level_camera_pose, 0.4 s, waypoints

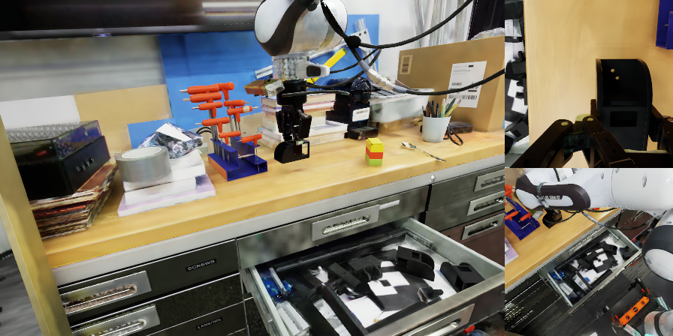R 93 183 622, 0 100 -1, -37 1 93, 46. Camera 598, -3 35 94, 100 8 0
R523546405500600499463501593046

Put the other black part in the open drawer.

R549546378500600499453501588005
